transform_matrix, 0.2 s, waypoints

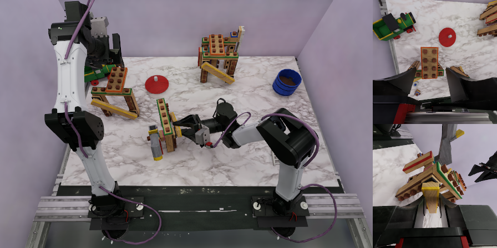R 269 79 126, -20 98 -3, 59 14 80, 31. L 471 325 265, 58 -12 -81, -4 -99 12, 82. Camera -107 49 848, 48 -1 -88, -1 -100 0
right matrix: -0.785 0.588 -0.196 0.269 -0.139 0.142 0.980 0.079 0.604 0.796 -0.030 0.126; gripper: 0.031
left matrix: 0.816 -0.038 0.577 0.471 0.040 -0.992 -0.123 0.325 0.577 0.123 -0.808 0.265; gripper: 0.082

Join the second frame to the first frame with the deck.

right matrix: -0.784 0.589 -0.198 0.269 -0.140 0.142 0.980 0.079 0.605 0.796 -0.029 0.126; gripper: 0.021
left matrix: 0.850 -0.044 0.525 0.479 -0.016 -0.998 -0.059 0.326 0.526 0.042 -0.849 0.248; gripper: 0.081
